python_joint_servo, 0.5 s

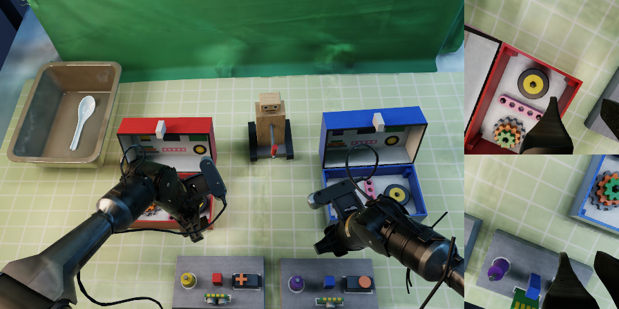R joints 39 84 -51 -6 48 17, 242 -133 91, 21 7 -98, 42 -91 3, 37. L joints -23 91 -59 -8 53 47, 281 158 86, 9 -15 -98, -91 -42 -2, 54. Camera -2 5 851, 49 10 -87, 5 -100 -8
right.servo_j([0.679, 1.466, -0.887, -0.111, 0.843, 0.295])
right.gripper.move(0.037)
left.servo_j([-0.400, 1.595, -1.023, -0.138, 0.925, 0.817])
left.gripper.move(0.054)

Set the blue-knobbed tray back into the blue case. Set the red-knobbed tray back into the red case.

right.servo_j([1.026, 1.331, -0.721, -0.373, 0.835, 1.066])
right.gripper.move(0.036)
left.servo_j([-0.539, 1.444, -0.880, -0.032, 0.831, 0.327])
left.gripper.move(0.049)
